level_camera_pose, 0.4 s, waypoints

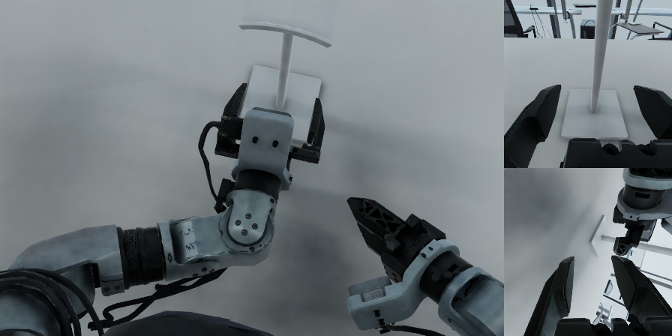R 120 616 125, -56 54 63, -35 -84 41, 39. L 33 618 262, 23 18 96, 97 -1 -23, 81. Camera 691, 0 96 28, 100 0 0
R530654281444554563465416541039 L508655315523518596597499477081

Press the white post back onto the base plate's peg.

R530654281444554563465416541040 L507652312523519595597500476082
